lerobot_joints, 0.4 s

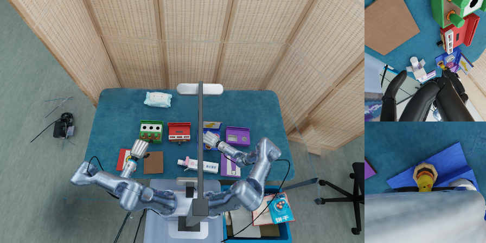R joints 56 -82 -5 -85 -76 48 -40, 401 -139 59, 8 -4 -100, 50 87 0, 17, tips -6 99 109, -24 113 138, -25 80 84, -39 82 69, -57 80 62. L joints -21 -72 12 -111 84 89 33, 308 234 170, 17 -67 -72, 87 -24 43, 62, tips 32 85 126, 56 134 144, 46 80 85, 53 84 62, 67 80 48. Camera -134 30 1366, 47 1 -88, 3 -100 0
{"right_j1.pos": 56.2, "right_j2.pos": -82.1, "right_j3.pos": -4.9, "right_j4.pos": -85.4, "right_j5.pos": -75.6, "right_j6.pos": 48.2, "right_j7.pos": -40.2, "right_grip.pos": 16, "right_thumb_x.pos": -5.9, "right_thumb_y.pos": 99.3, "right_thumb_z.pos": 109.4, "right_index_x.pos": -24.2, "right_index_y.pos": 113.2, "right_index_z.pos": 138.3, "right_middle_x.pos": -24.6, "right_middle_y.pos": 80.2, "right_middle_z.pos": 83.5, "right_ring_x.pos": -39.3, "right_ring_y.pos": 82.2, "right_ring_z.pos": 69.3, "right_little_x.pos": -56.7, "right_little_y.pos": 79.8, "right_little_z.pos": 61.6, "left_j1.pos": -21.4, "left_j2.pos": -71.9, "left_j3.pos": 11.9, "left_j4.pos": -111.4, "left_j5.pos": 84.1, "left_j6.pos": 89.2, "left_j7.pos": 32.9, "left_grip.pos": 61, "left_thumb_x.pos": 32.3, "left_thumb_y.pos": 84.6, "left_thumb_z.pos": 126.5, "left_index_x.pos": 56.5, "left_index_y.pos": 134.5, "left_index_z.pos": 144.0, "left_middle_x.pos": 46.2, "left_middle_y.pos": 79.8, "left_middle_z.pos": 84.6, "left_ring_x.pos": 53.2, "left_ring_y.pos": 84.4, "left_ring_z.pos": 62.1, "left_little_x.pos": 66.8, "left_little_y.pos": 80.3, "left_little_z.pos": 48.2}

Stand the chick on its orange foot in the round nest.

{"right_j1.pos": 55.6, "right_j2.pos": -83.8, "right_j3.pos": -5.2, "right_j4.pos": -83.6, "right_j5.pos": -76.1, "right_j6.pos": 48.5, "right_j7.pos": -40.0, "right_grip.pos": 8, "right_thumb_x.pos": -5.9, "right_thumb_y.pos": 99.3, "right_thumb_z.pos": 109.4, "right_index_x.pos": -24.2, "right_index_y.pos": 113.0, "right_index_z.pos": 138.2, "right_middle_x.pos": -24.6, "right_middle_y.pos": 80.2, "right_middle_z.pos": 83.5, "right_ring_x.pos": -39.2, "right_ring_y.pos": 82.2, "right_ring_z.pos": 69.3, "right_little_x.pos": -56.7, "right_little_y.pos": 79.8, "right_little_z.pos": 61.6, "left_j1.pos": -21.4, "left_j2.pos": -71.9, "left_j3.pos": 11.9, "left_j4.pos": -111.4, "left_j5.pos": 84.1, "left_j6.pos": 89.2, "left_j7.pos": 32.9, "left_grip.pos": 66, "left_thumb_x.pos": 32.0, "left_thumb_y.pos": 85.2, "left_thumb_z.pos": 125.8, "left_index_x.pos": 56.5, "left_index_y.pos": 134.2, "left_index_z.pos": 144.0, "left_middle_x.pos": 46.2, "left_middle_y.pos": 79.8, "left_middle_z.pos": 84.6, "left_ring_x.pos": 53.2, "left_ring_y.pos": 84.4, "left_ring_z.pos": 62.1, "left_little_x.pos": 66.8, "left_little_y.pos": 80.3, "left_little_z.pos": 48.2}
